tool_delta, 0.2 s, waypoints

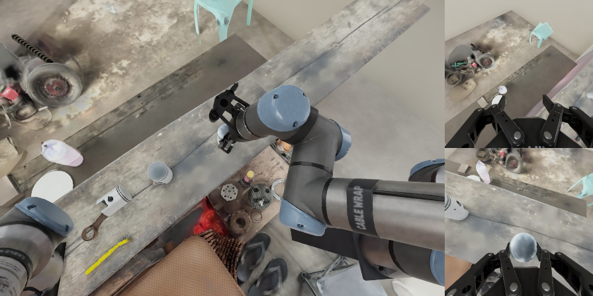R 34 583 242, -26 94 22, 54 -5 84, 58. L -564 238 234, 1 89 45, 100 -2 3, 87. Camera 646, 3 95 32, 100 -3 0

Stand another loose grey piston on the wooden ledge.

R500501507500500500460
